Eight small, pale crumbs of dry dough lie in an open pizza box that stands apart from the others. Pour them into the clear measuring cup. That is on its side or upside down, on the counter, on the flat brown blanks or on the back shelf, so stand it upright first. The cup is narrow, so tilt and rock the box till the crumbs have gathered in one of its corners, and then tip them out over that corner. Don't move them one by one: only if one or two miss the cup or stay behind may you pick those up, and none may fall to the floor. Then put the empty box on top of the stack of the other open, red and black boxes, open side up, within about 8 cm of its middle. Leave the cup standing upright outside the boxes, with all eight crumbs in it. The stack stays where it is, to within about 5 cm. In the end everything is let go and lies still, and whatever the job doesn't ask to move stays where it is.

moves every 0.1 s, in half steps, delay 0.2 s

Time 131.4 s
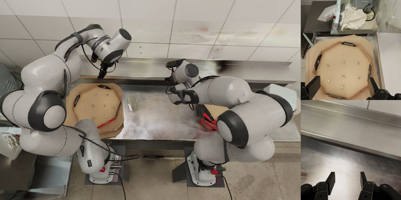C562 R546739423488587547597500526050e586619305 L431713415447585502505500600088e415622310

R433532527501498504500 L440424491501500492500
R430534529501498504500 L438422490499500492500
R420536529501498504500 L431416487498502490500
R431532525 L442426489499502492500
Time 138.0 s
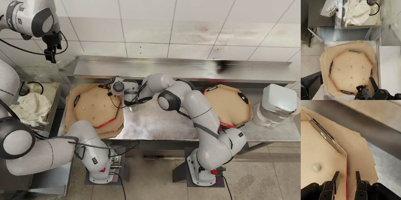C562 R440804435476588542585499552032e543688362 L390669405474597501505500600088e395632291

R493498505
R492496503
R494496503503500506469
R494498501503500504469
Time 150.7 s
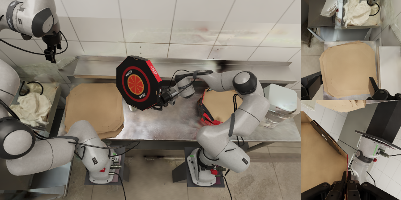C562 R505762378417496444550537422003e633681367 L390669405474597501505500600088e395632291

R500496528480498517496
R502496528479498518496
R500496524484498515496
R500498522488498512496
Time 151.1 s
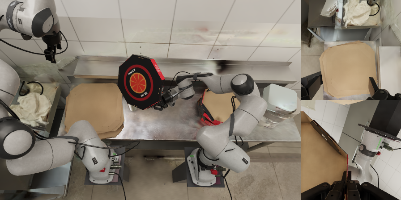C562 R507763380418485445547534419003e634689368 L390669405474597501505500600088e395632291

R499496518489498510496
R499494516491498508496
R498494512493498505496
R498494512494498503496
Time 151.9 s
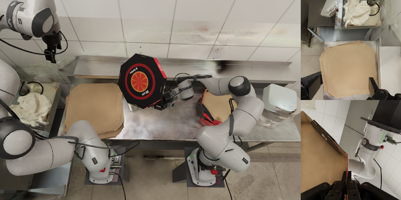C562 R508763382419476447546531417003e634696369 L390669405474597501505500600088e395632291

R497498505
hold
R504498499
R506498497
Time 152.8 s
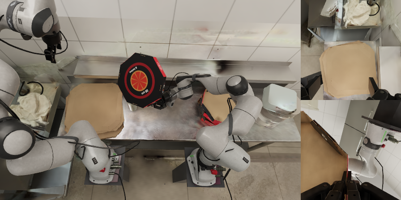C562 R507763383419474447546530416003e632696371 L390669405474597501505500600088e395632291

R501498494
R501498494
R499500496
hold
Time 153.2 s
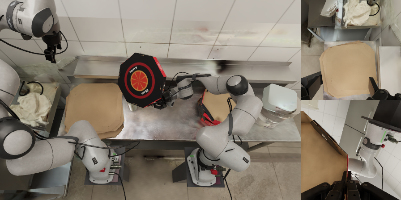C562 R507762383419475446546530417003e632695371 L390669405474597501505500600088e395632291

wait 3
R505486503502500500496
R509472503504500497496
R528440508507494491496
R547412513510490486496
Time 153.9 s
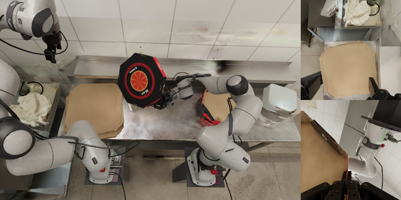C562 R507762383419475446546530417003e632693370 L390669405474597501505500600088e395632291

R568408518515484477496
R580418520516480471496
R577440514515480469496
R583468511517478467496
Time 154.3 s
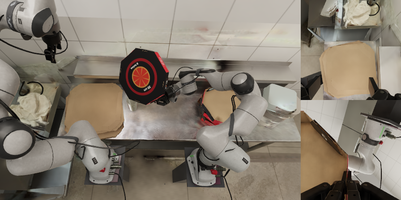C562 R513752386420481443550533419003e633683368 L390669405474597501505500600088e395632291

R589490510519476467496
R583502511517476469496
R589508522520476471496
R594514530522476470496
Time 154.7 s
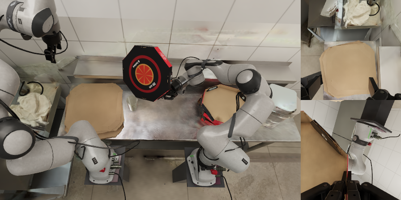C562 R525746388424497435561533427003e632668363 L390669405474597501505500600088e395632291

R590516532520478471496
R592516534522478470496
R595518535524476470496
R587518535522478472496
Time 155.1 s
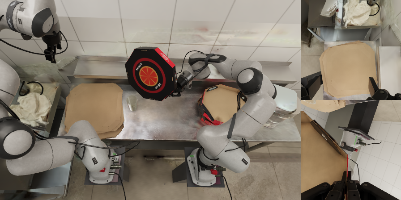C562 R536746390430511429570533436003e630662361 L390669405474597501505500600088e395632291

R589518536526476474496
R593518538528476473496
R587520535527476477496
R591518536529476479496
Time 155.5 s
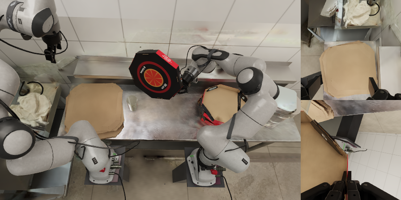C562 R550748394440528425580530448003e628657359 L390669405474597501505500600088e395632291

R595520537531474479496
R591520536531476481496
R595518539531476481496
R597518539534476482496
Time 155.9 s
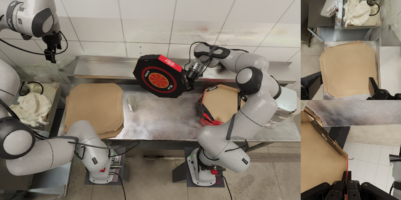C562 R562750398451544425587529460003e626653357 L390669405474597501505500600088e395632291

R593518538532476483496
R593518540534476484496
R596520543536476486496
R590522542535478488496
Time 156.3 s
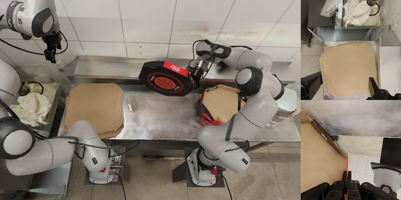C562 R575751402462557427592527473003e624648354 L390669405474597501505500600088e395632291

R596522543537478488496
R600524541539478490496
R593524536535480490496
R596524533537480492496
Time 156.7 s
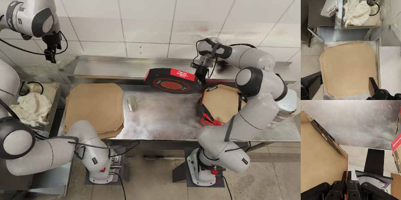C562 R585752406471568433595526485003e622645351 L390669405474597501505500600088e395632291

R598524533538478494496
R592522530536478494496
R596522529536478494496
R598522533538476496496
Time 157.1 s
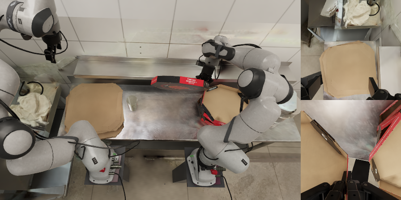C562 R598753411478579443597526498003e622640346 L390669405474597501505500600088e395632291

R592520532536478496496
R594520532536478498496
R594520534538476500496
R588520532536478498496
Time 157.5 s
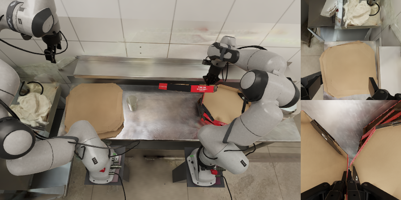C562 R613755415483588456596525513003e622636340 L390669405474597501505500600088e395632291

R591520534536476500496
R593522536537476502496
R587522535535476503496
R589524536535478505496
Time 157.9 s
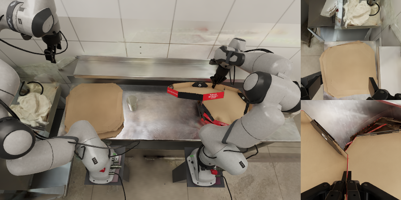C562 R625757419484594470594524526003e623634335 L390669405474597501505500600088e395632291

R587526539535478506496
R579524538533478507496
R578526542532478511496
R576530547533478515496
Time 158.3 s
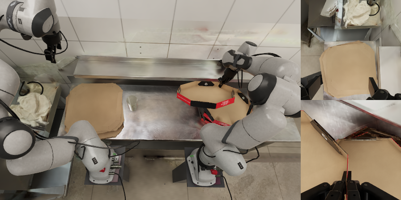C562 R639759422484598484590521539003e626633332 L390669405474597501505500600088e395632291

R571534549533480517496
R576538555533480519496
R581538562534480523496
R575536567534482523496
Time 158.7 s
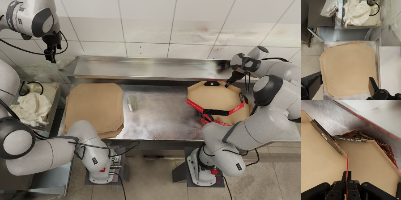C562 R651762424481598495584518551003e631635329 L390669405474597501505500600088e395632291

R580538570534482525496
R580540572534482525496
R576538571532482525496
R568540568528484524496
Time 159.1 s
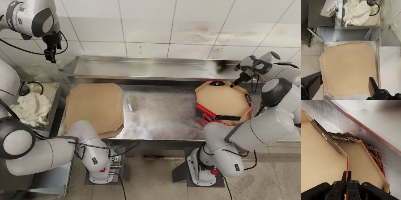C562 R663765427473596506577518562003e640640328 L390669405474597501505500600088e395632291

R554538560524488523496
R541536554520490521496
R530530550515492518496
R521530543512494514496
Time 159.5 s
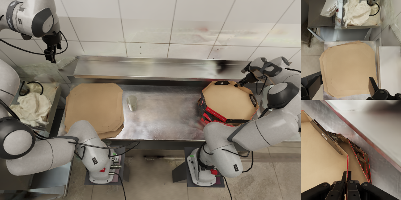C562 R673770431465593514570516570003e650649328 L390669405474597501505500600088e395632291

R512528539510498513496
R507528533508500511496
R504530528506500509496
R504526526505500507496
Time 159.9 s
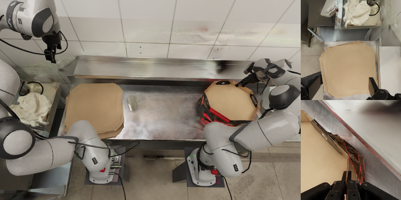C562 R676773434461590516567516572003e654655329 L390669405474597501505500600088e395632291

R504526524505500507496
R504528524505500505496
R506524523505500505496
R506522523503502506496
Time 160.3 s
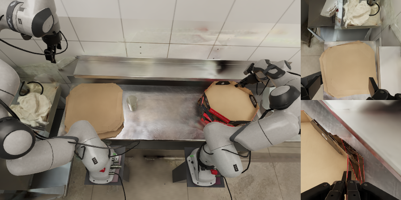C562 R676775434459590517566517573003e655657329 L390669405474597501505500600088e395632291

R506518523
R505516521
R505516521
R505516521
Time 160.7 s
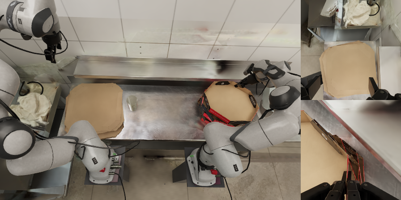C562 R676776434458589517566517573003e656658329 L390669405474597501505500600088e395632291

R503516520
R500514514
R500510510
R501504504
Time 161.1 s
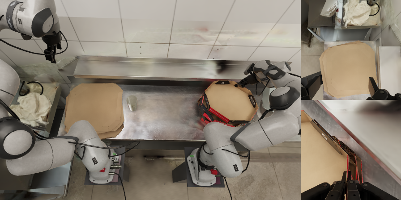C562 R677777436457588519567517573003e657660330 L390669405474597501505500600088e395632291

hold
R501496496
R499496496
R499496494
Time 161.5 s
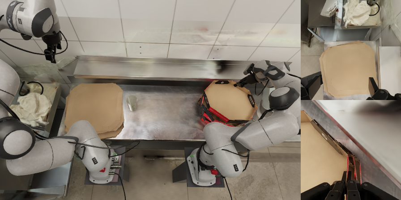C562 R677778438456588519566517573003e658663330 L390669405474597501505500600088e395632291

R499498494
R499498494
R499498494
R499498494
R499498494
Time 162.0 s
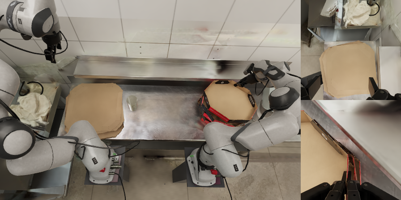C562 R677778438456588519566517573003e658663331 L390669405474597501505500600088e395632291

R500500490
R499502484
R499504482
R500506478
R501506480500500498532
R503504481500500498532
R504502485502500498530
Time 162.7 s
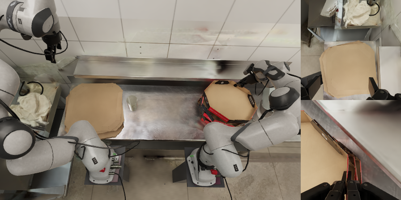C562 R677778437456588518566518573004e658662330 L390669405474597501505500600088e395632291

R502502488502500498521
R502502489502500498511
R502504489
R503504491
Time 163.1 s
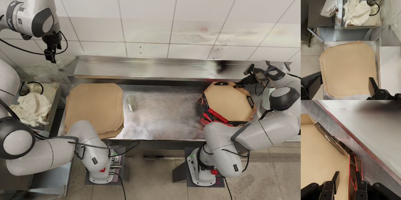C562 R677778436456588518566518573034e658662330 L390669405474597501505500600088e395632291

R503504495
hold
hold
hold
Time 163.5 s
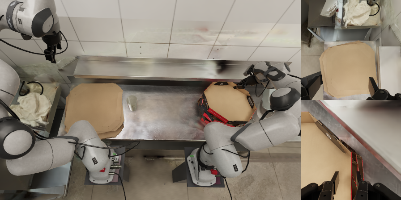C562 R677779435457588518567518572035e658661329 L390669405474597501505500600088e395632291

hold
hold
R500484502
R500470502
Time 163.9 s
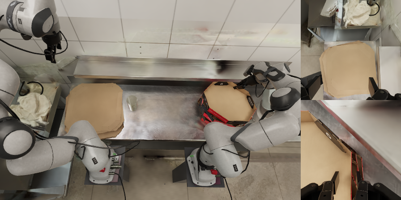C562 R677779435457589519567517573035e658661329 L390669405474597501505500600088e395632291

R498432502500500502512
R496400501500500502512
R492374499499498504537
R489362496499498504528
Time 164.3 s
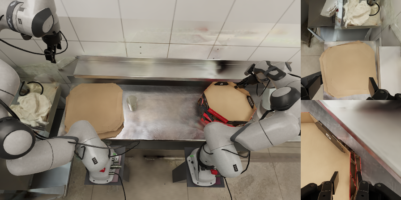C562 R678775435459589519567515573042e657659328 L390669405474597501505500600088e395632291

R489382494499500504540
R489408496499500504532
R489446496497500507523
R489474496497500507513
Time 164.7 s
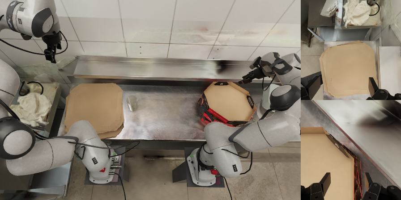C562 R678757436460589519567514573070e652651326 L390669405474597501505500600088e395632291

R489490498499502508500
R490494500499502508500
R490494502499502508500
R490494502499502508500
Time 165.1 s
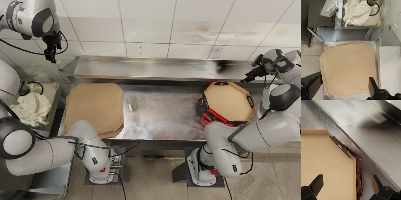C562 R678753435460590518566514574088e650648325 L390669405474597501505500600088e395632291

R492494503499502506500
R495494505
R499496506
R501498506
